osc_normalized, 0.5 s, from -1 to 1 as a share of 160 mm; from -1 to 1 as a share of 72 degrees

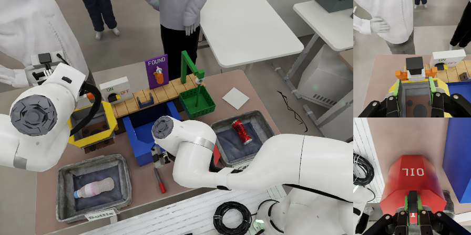R 324 -101 150, 1 -31 -95, 100 5 -1, 15. L 547 252 445, 73 8 -68, 11 -99 0, 45. Camera 53 45 988, 48 -15 -86, -29 -96 0

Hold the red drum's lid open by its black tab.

[0.001, 0.000, 0.004, 0.000, 0.000, 0.000, 1.00, -0.001, -0.001, 0.003, 0.000, 0.000, 0.000, -0.02]
